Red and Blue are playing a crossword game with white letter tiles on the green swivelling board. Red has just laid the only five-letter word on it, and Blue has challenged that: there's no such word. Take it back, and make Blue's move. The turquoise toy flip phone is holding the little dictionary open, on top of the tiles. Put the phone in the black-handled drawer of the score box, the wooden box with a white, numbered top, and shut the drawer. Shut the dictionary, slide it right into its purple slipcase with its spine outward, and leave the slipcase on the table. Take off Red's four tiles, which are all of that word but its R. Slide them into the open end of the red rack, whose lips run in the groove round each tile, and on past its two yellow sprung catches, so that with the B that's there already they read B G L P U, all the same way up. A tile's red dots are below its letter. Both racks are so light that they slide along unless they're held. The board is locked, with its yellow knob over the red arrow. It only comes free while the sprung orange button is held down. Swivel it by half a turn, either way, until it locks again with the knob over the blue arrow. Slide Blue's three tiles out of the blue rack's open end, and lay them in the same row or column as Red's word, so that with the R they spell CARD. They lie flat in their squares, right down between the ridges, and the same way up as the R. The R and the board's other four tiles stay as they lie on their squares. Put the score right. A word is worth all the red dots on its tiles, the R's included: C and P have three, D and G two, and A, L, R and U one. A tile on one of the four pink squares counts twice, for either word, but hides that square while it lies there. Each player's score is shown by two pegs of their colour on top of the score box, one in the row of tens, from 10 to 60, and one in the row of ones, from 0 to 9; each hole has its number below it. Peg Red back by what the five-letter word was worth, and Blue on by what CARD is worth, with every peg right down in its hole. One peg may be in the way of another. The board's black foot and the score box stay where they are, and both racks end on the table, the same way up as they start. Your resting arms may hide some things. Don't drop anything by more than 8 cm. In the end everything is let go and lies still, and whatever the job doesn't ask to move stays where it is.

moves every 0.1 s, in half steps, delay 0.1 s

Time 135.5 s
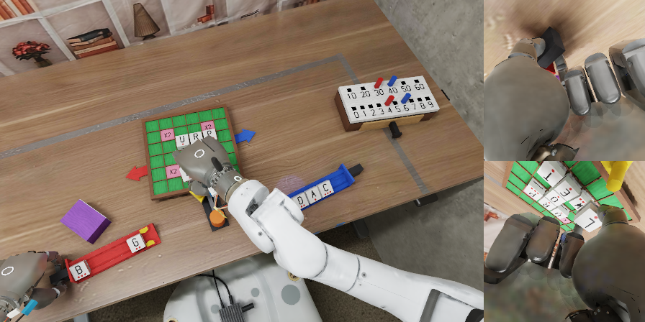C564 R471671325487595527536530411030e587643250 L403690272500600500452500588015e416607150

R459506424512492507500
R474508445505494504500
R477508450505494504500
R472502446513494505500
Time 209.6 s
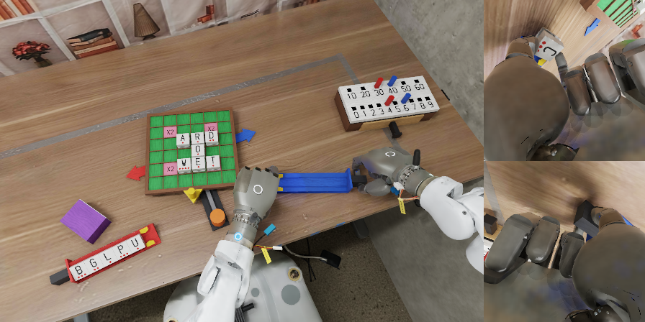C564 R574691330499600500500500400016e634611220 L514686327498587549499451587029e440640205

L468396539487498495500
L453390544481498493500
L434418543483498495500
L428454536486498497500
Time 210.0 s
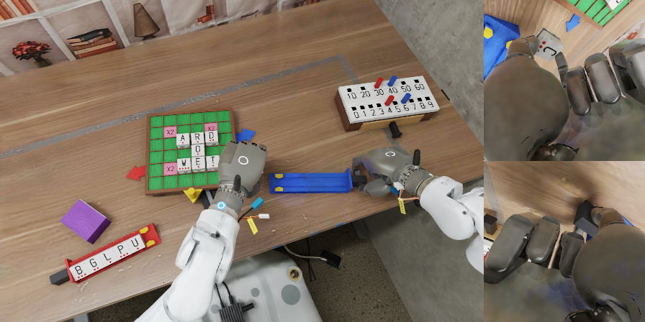C564 R574691330499600500500500400016e634611220 L507671332501592538497462592028e434637210

L422482530484498496500
L444486523490498498500
L440486526490496498500
L437496523484498496500
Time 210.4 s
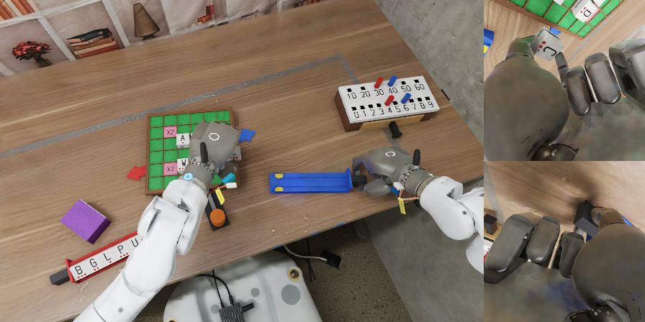C564 R574691330499600500500500400016e634611220 L495667337503596529495472596028e427631214

L419494531484496498500
L438490527489496500500
L441492524490498498500
L437496523484500496500
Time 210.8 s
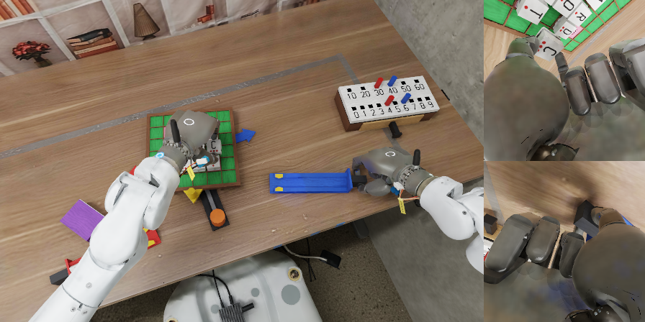C564 R574691330499600500500500400016e634611220 L484667341505598518493482598028e422627218

L417494532484496498500
L437490529489496500500
L440494526488496498500
L439498524484498496500
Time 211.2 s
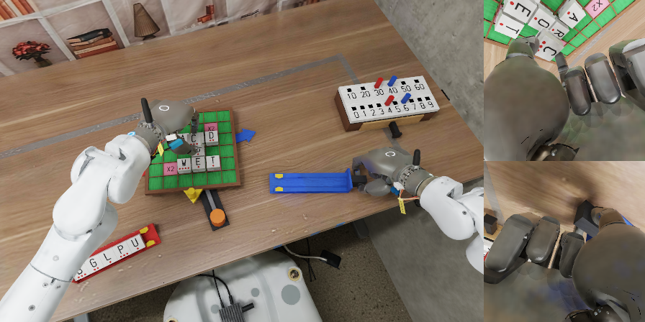C564 R574691330499600500500500400016e634611220 L472667345508599508492493599028e419621223

L423494532484496498500
L442490527490498498500
L453504522490498498500
L461518517488498498500
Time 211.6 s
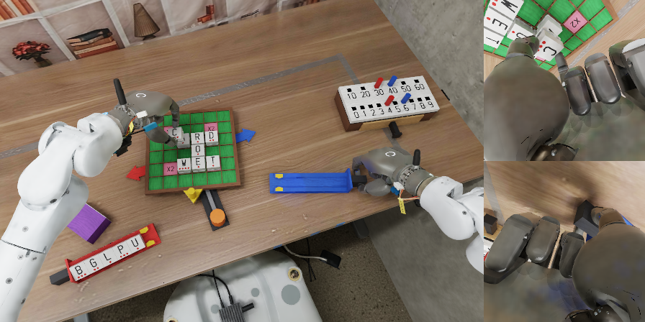C564 R574691330499600500500500400016e634611220 L460667350510599498491503600028e417616229

L462522515490498498500
L474516511494500500500
L486516509
L496518509
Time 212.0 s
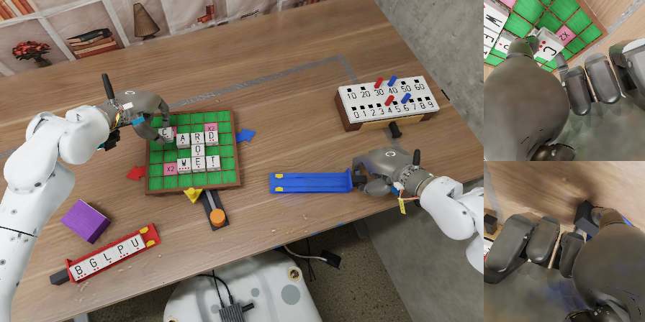C564 R574691330499600500500500400016e634611220 L454670352511599492490509599028e418614233

L502518507498500499500
L500518506
L500514506
L500514506
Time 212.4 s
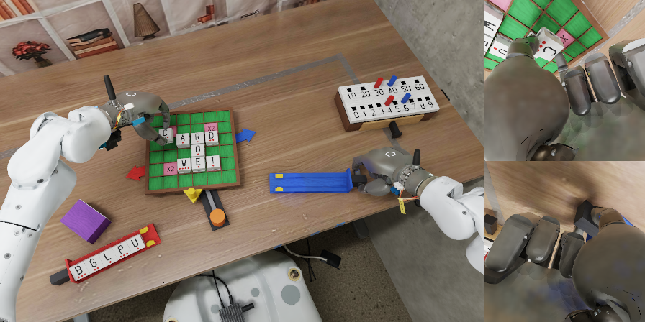C564 R574691330499600500500500400016e634611220 L453674353511599491490510599028e419613235

L500514506
L500510504
L501504503
hold
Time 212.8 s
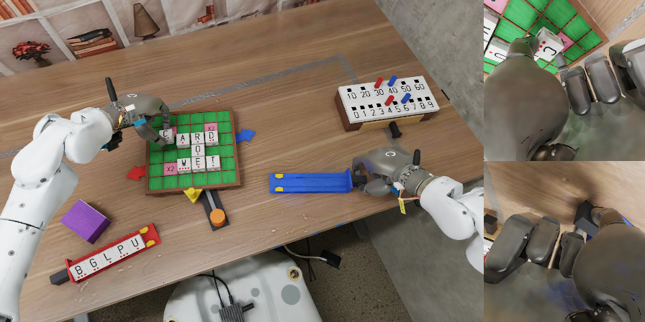C564 R574691330499600500500500400016e634611220 L453676354511599491490510599028e420613236

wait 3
L503510497498500499500
L504518495497498501500
L502516494
L507516494
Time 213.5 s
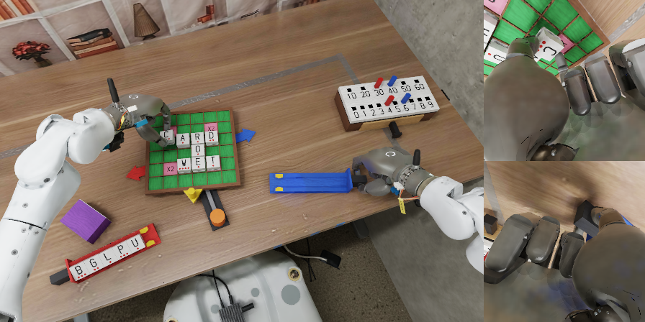C564 R574691330499600500500500400016e634611220 L453677354511599491489511599028e421614236

L506516496
L506514496
L501512496
L500512500
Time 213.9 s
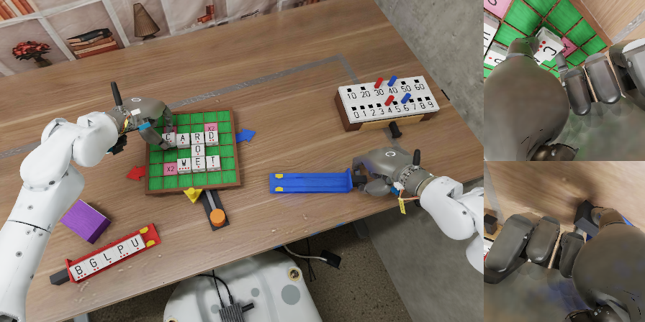C564 R574691330499600500500500400016e634611220 L454679354511599491489511599028e421614236

L498510499
L499506497
L497500501
L495500502
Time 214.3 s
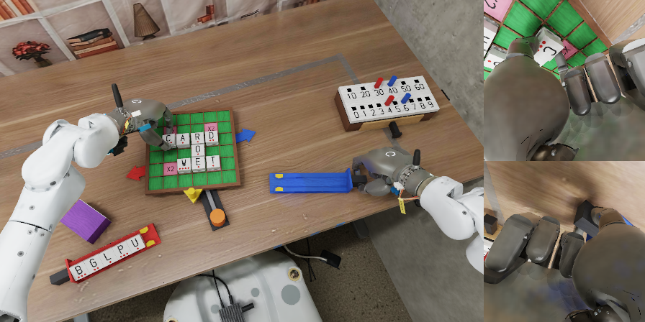C564 R574691330499600500500500400016e634611220 L454681354511599490489511599028e422615236

L492500503
L494500504
L494500504500500500516
L495500502500500500516
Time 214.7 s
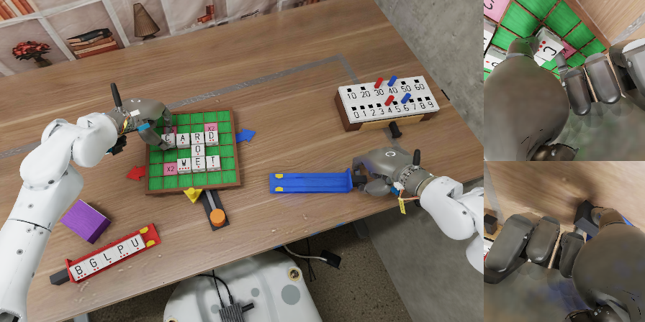C564 R574691330499600500500500400016e634611220 L453681354511599490490511599030e422614237

L497500501500500500509
hold
hold
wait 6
R500500500500500500522 L499478504
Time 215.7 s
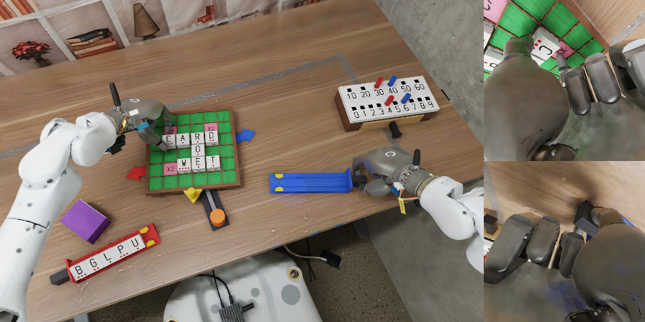C564 R574691330499600500500500400016e634611220 L453681354510599490490511599039e422614237

R500500500500500500522 L500456506
R499468502500500500511 L493426502
R499438508 L489410489
R461424506503494499500 L464418467504496501500
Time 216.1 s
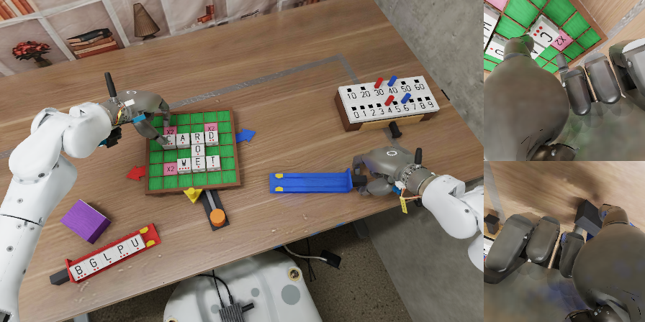C564 R574688329499600499499499400033e635611221 L453672354511599489490512599039e419612236

R428430498503490499500 L443432448503492503500
R408454488501488503500 L434468438502490505500
R411476487501488503500 L443488441502492505500
R416490484499488502500 L448500441501494503500
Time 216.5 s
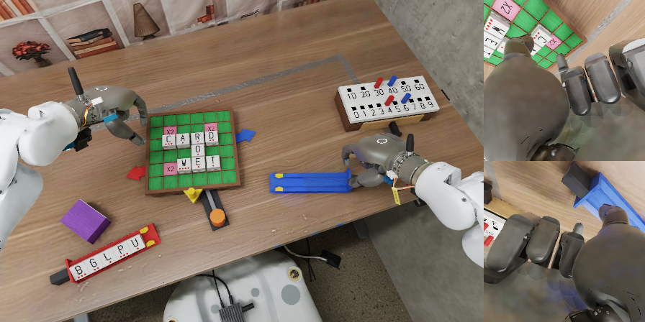C564 R563677329500600500504500400033e635610225 L443660345509599492485509598039e411611225

R440492488499490502500 L464502460
R442492490500490500500 L463500464501494503500
R433492491500490500500 L458498458503492503500
R415490486499488502500 L445500449502492505500
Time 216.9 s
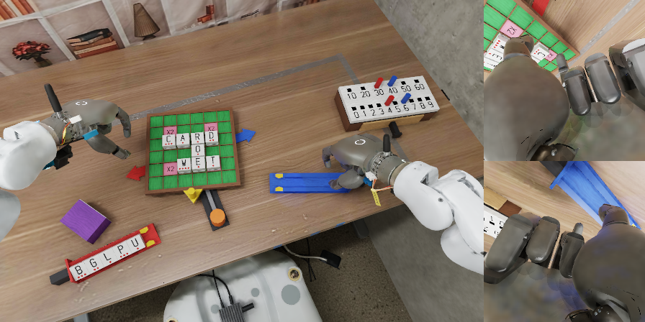C564 R551676327500600500510500400033e634612231 L435659337508600494481507598039e406611216

R442492490499492502500 L463502464501496503500
R442492490500492500500 L463502464501494503500
R433492491500490500500 L457500457503494503500
R415490486501488503500 L443500448502492505500
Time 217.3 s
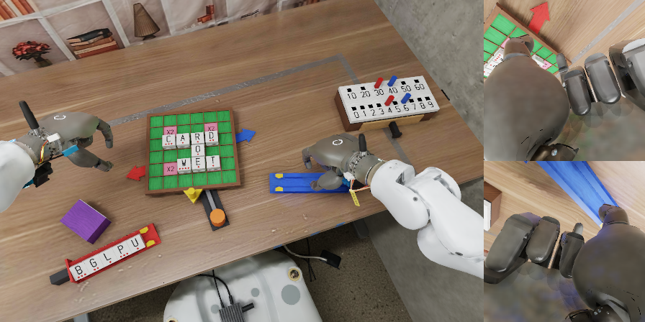C564 R540675326500600500515500401033e631615239 L427659330506600496477505597039e403609206

R442492490501492503500 L463502464500494504500
R440492488499490502500 L463502464500494504500
R431492490500490500500 L457500457501494503500
R416488489499488502500 L443500448500492504500
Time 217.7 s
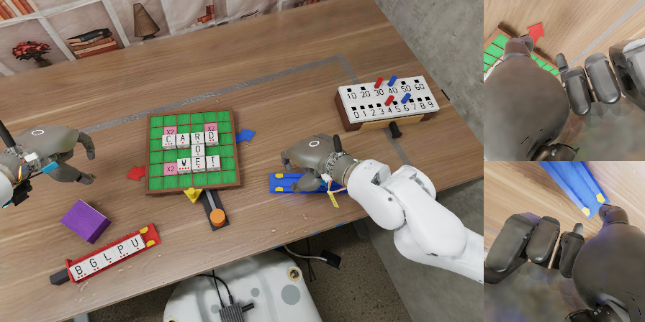C564 R528673325500600500521500402033e626619246 L419659322504600498473503596039e400605197

R438490489499492502500 L463502464500494504500
R443492491499492502500 L465502463501494503500
R432492488499490502500 L457500455501494503500
R419490488499488502500 L442502445500492506500
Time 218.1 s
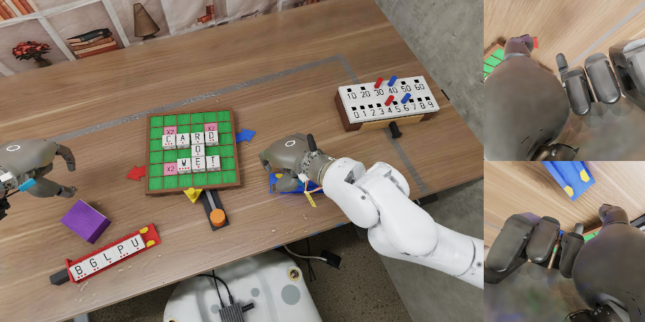C564 R516672323500600500526500403033e620624253 L410658315502600500469501595039e398600188

R442492490500492500500 L463504462500496504500e504496463
R443492491500492500500 L486506482e511522483
R433492489500490500500 L500504494
R419490488499488502500
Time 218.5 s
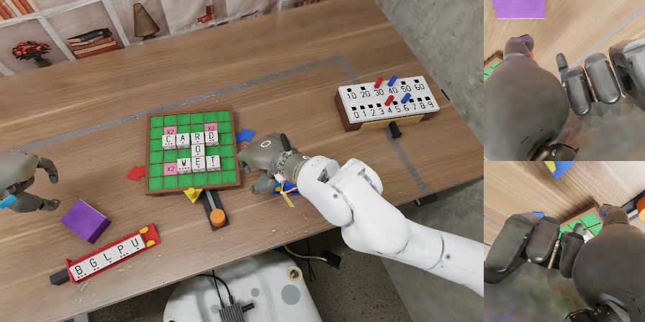C564 R505670322500600500531500405033e611629258 L405658309500600500466500594039e399598182

R442494490499490502500
R443494491500492500500e463508529 Le509524499
R435494490500490500500e453508533 Le511528500
R420490486499488502500
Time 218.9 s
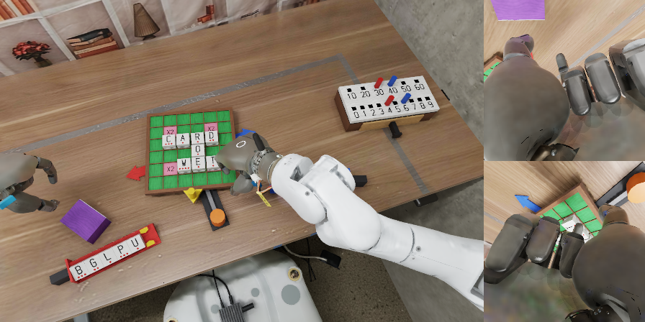C564 R493669320500600500536500407033e602632263 L404658309500600500466500594039e399600182

R448492490500492500500
R454502491500494500500
R455512489500494500500
R452514486500494500500 Le508520501
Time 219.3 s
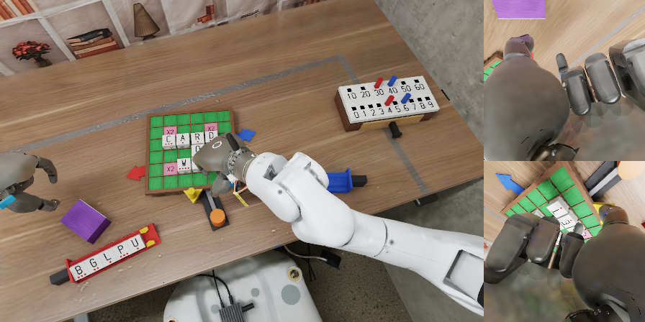C564 R482669319500600499540500408033e594634267 L404658309500600500466500594039e400601182

R466510489 Le508520501
R474512494
R479514498e488500508
R481514499e488498508
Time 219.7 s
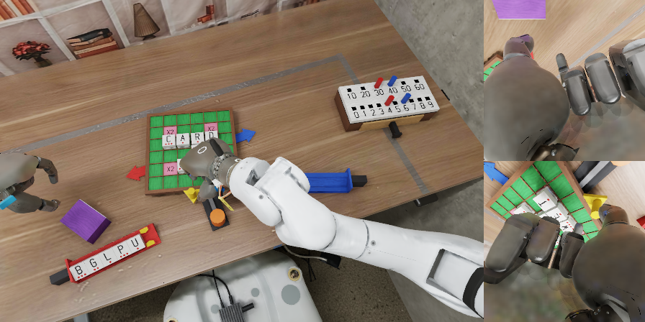C564 R476671318500600500542500409033e588635267 L405658309500600500466500594039e401603182

R482512497
R484512496
R486510497
R486510499
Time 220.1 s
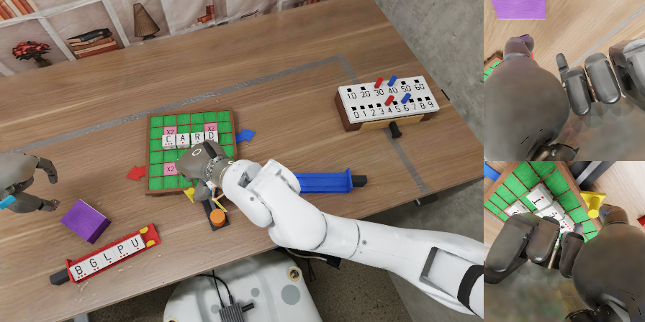C564 R474673318500600500542500409033e586636268 L404658309500600500466500594039e401604182

R486508499
R491504496
R495502496
R497500497
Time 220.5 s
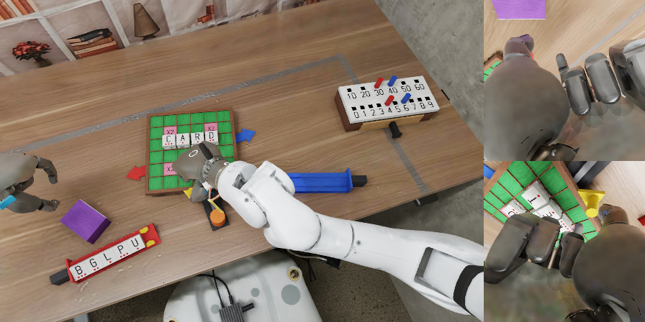C564 R472675318500600500542500409033e585636268 L404658309500600500466500594039e401604182

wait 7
R501514498
R501528496
R503542497
R503544499
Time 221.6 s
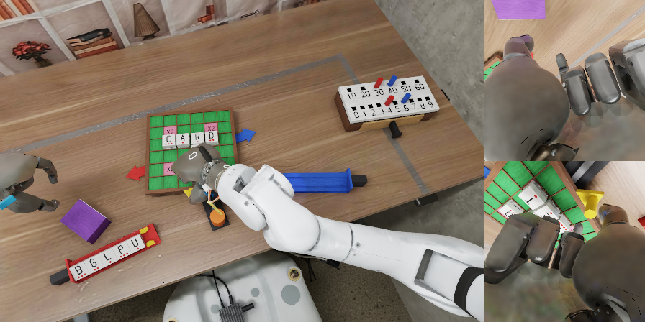C564 R471677318499600500542501409033e585636267 L404658309500600500466500594039e401604182

R502528501498498499478
R501512498498498499478
R504502501501500498492
R505502504
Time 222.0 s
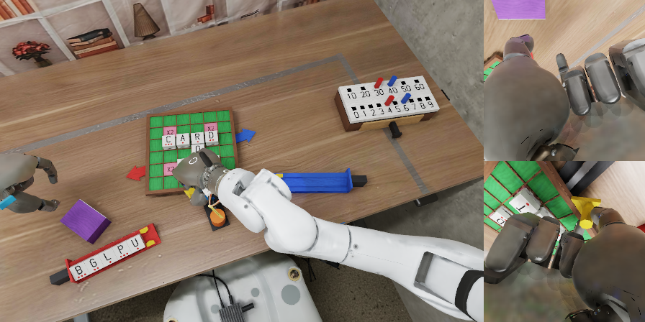C564 R471682317499600499543500410015e585637266 L404658309500600500466500594039e401604182

R503502503
R503502503
R511502504
R517502505
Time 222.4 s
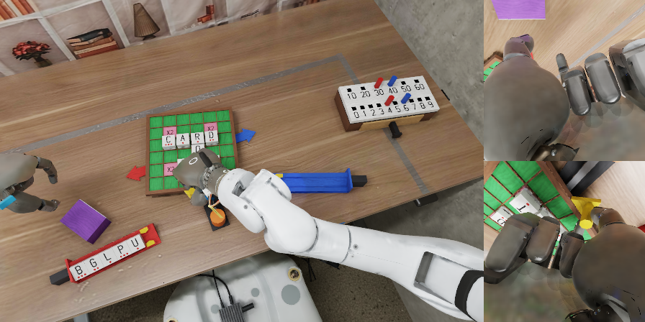C564 R471682317500600500543500410015e586637266 L404658309500600500466500594039e401604182

R528502506
R531502508
R536502512
R542502514
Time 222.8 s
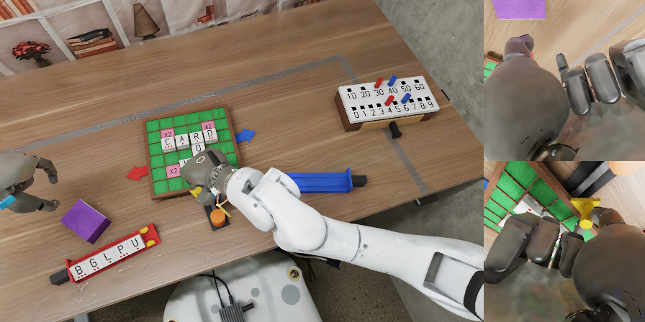C564 R476682318500600500543500410015e590636266 L404658309500600500466500594039e401604182

R546502520
R549502523
R551502528
R552502533
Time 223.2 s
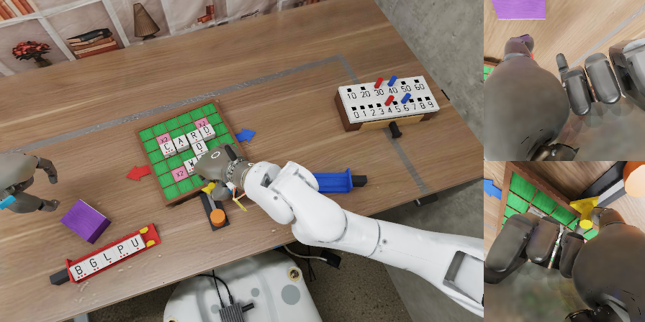C564 R483682321499600499543500410015e597633266 L404658309500600500466500594039e401604182

R549502539
R547502544
R545502550
R544502553
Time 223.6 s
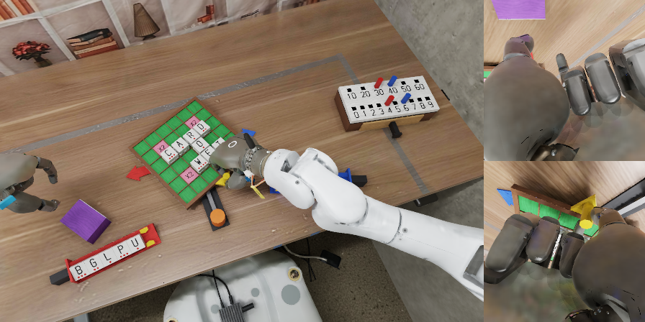C564 R492682328499600499544499410015e603629267 L404658309500600500466500594039e401604182

R540502558
R534502561
R527502562
R522502560
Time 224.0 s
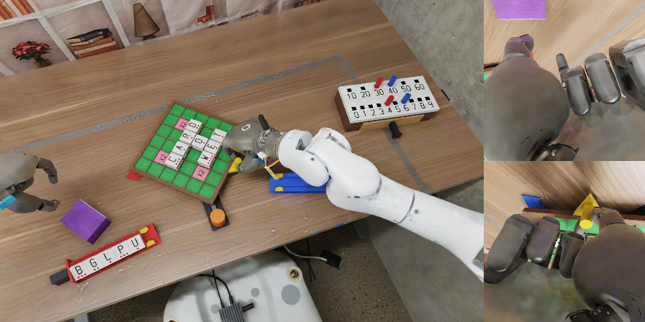C564 R498682338500600499543500410015e606626269 L404658309500600500466500594039e401604182

R515502560
R510502557
R507502554
R502502550
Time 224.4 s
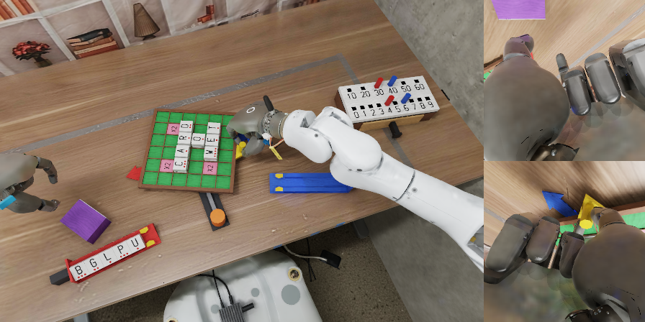C564 R500682349500600500543500410015e604624274 L404658309500600500466500594039e401604182

R502502533
R500502528
R500502528
R498502527
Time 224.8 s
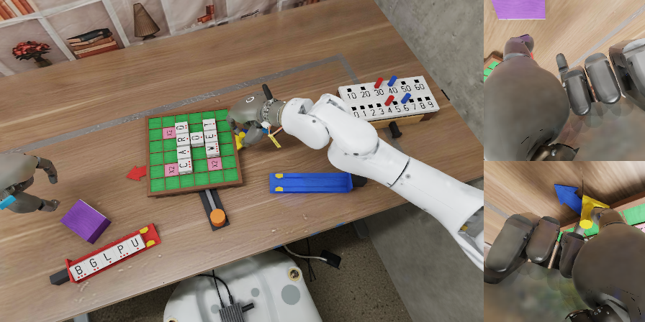C564 R500682356500600500543500410015e601623277 L404658309500600500466500594039e401604182

R499502523
R499502519
R500502517
R501502515
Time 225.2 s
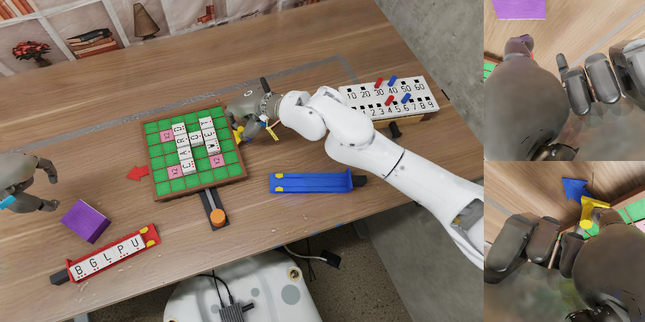C564 R499682360500600500543500410015e598623279 L404658309500600500466500594039e401604182

R501502515
R498502516
R499502513
R502502507
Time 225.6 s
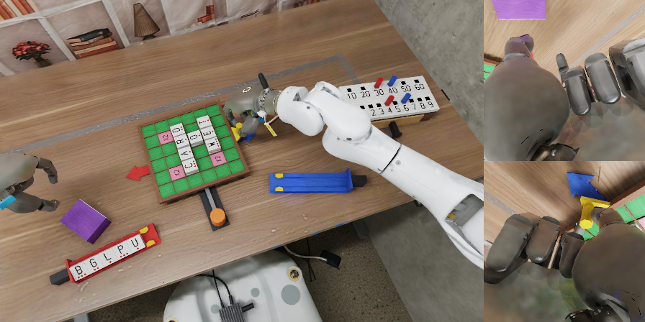C564 R498682362500600500543500410015e597623281 L404658309500600500466500594039e401604182

R503502503
R504502501
R504502501
R504502501
R504502501
R504502501
R504502501
R504502501
R504502501
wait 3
R504500501500500500522
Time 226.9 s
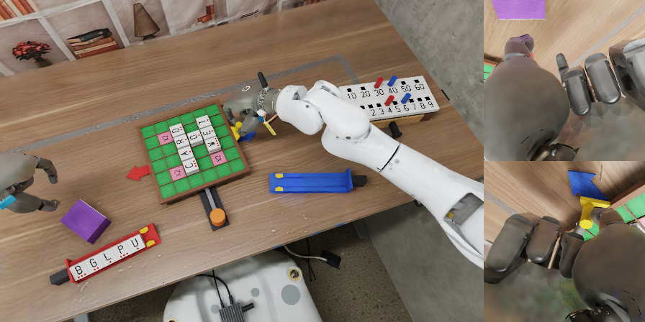C564 R498682363500600500543500410015e596622281 L404658309500600500466500594039e401604182

R504500501500500500522
R497498497499500502511
R488496493
R489496496
